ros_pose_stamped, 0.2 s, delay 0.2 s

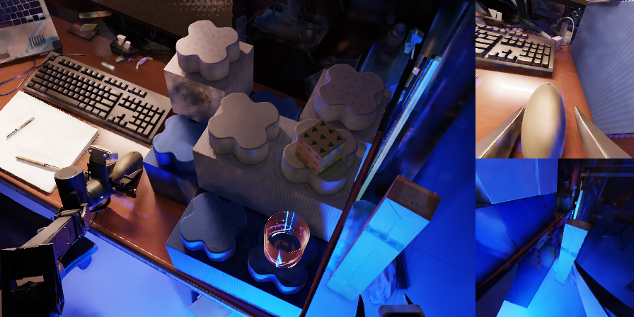R 240 -303 91, 97 -3 -25, -2 -100 4, 88. L 608 274 28, 78 -48 -40, -44 -87 20, 77. Camera 24 -10 994, 53 0 -85, -2 -100 -1
right_pose: {position: {x: 0.2397, y: -0.3032, z: 0.0915}, orientation: {x: 0.789, y: 0.003, z: 0.614, w: 0.021}}
right_gripper: {position: 0.0878}
left_pose: {position: {x: 0.6079, y: 0.2744, z: 0.0278}, orientation: {x: 0.824, y: -0.141, z: 0.509, w: 0.207}}
left_gripper: {position: 0.0766}

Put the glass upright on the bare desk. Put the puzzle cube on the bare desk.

left_pose: {position: {x: 0.5888, y: 0.2878, z: 0.0411}, orientation: {x: 0.825, y: -0.144, z: 0.504, w: 0.212}}
left_gripper: {position: 0.0844}
